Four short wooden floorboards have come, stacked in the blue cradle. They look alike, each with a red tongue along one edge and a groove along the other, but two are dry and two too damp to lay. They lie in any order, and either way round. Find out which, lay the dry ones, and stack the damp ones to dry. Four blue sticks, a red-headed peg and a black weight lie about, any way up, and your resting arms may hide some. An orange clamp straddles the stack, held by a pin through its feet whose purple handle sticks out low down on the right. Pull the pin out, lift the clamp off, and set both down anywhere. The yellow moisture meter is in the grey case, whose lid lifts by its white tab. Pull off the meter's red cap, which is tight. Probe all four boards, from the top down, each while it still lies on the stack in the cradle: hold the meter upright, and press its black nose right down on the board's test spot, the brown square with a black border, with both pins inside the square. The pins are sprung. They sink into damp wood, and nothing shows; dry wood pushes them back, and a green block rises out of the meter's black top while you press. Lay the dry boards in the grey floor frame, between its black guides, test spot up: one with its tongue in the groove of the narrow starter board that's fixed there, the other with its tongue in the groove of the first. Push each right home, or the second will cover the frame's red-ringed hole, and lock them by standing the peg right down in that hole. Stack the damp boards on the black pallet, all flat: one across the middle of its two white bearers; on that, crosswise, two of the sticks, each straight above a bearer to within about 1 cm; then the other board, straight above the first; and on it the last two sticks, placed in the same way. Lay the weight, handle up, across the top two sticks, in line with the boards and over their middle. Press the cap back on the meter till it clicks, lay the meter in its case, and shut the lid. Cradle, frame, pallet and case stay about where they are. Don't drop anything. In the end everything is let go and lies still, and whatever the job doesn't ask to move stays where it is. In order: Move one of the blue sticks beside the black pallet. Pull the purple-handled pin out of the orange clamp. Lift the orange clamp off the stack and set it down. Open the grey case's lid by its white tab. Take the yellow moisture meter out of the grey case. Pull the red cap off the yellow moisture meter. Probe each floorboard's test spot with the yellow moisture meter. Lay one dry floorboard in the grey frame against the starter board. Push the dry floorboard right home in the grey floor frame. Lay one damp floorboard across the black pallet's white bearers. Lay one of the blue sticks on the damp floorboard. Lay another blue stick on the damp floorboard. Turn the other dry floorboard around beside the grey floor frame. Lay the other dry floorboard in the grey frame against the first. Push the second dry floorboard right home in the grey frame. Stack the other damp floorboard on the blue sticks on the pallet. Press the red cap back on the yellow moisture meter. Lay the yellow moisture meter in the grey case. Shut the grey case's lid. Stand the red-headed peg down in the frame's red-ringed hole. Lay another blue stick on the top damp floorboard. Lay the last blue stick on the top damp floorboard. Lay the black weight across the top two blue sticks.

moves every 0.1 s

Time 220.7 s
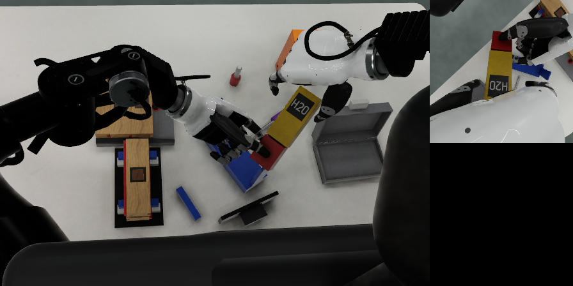C565 R552642330496597476419511558066e632571301 L545657317587491451537578551027e444618294

R499502498502498496500 L499498500497500501490
R499502498502498497500 L500498500497500501490e504482505
R499503500503498497500 L500497499495500501490e505477507
R499504499503498496500 L500491503497500501490
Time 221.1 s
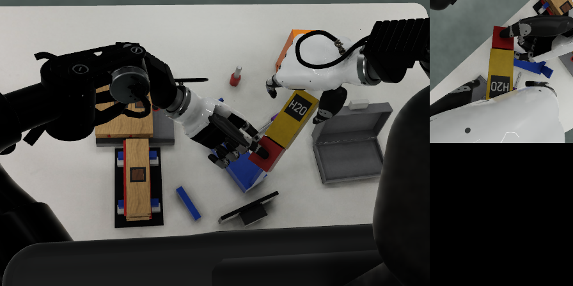C565 R552643330502598480419513557066e629570301 L545657316587489452535583544027e446612296

R500504499503498495500 L500494501497500501490
R500504499503498495500 L500497500496500502490
R500504499503498496500 L500497499495500502490e507483506
R500504499503497496500 L500497499496500501490e509479506
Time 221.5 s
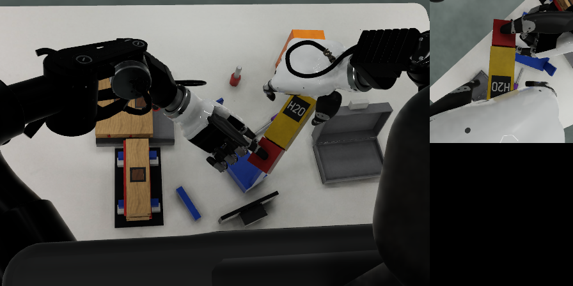C565 R552645330509598484418516555066e626569302 L544657315588487454532587538027e447609297

R500504499503497496500 L502491502498501501490
R500503499501499497500 L501494502
hold
Le503494501
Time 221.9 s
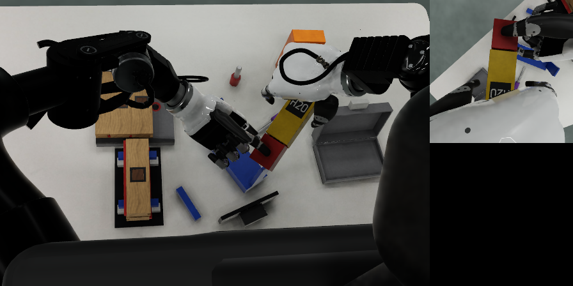C565 R552646330513598486418518554066e624568303 L544656316587488453532588536027e449605298

Le503494501
L501497501
L501499500
L500501500
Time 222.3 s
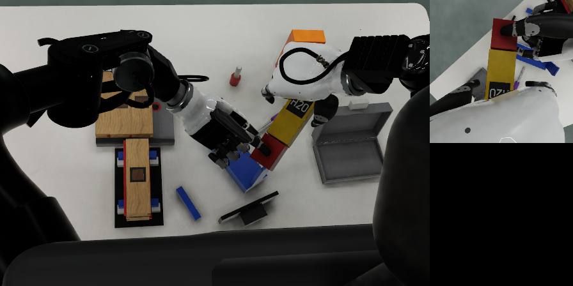C565 R552646330512598486418518554066e624568303 L544655316587488453532588536027e450604299

hold
hold
hold
hold
